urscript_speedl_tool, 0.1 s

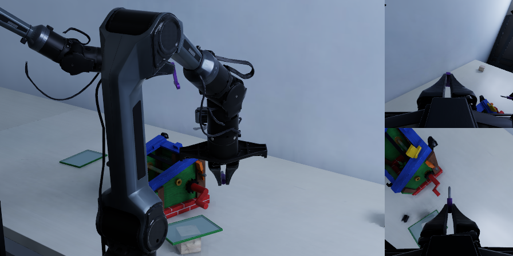R 61 462 1117, 4 92 39, 100 -4 0, 11. L -57 299 1389, 95 16 25, 25 3 -97, 9. Camera 577, 0 31 95, 100 0 0

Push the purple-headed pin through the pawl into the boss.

speedl(in_tool([0.019, -0.048, 0.034, 0.42, 0.14, -1.30]), a=5) # right
rq_move(255) # right
speedl(in_tool([-0.042, 0.250, 0.086, -1.04, 0.07, 0.68]), a=5) # left
rq_move(255) # left
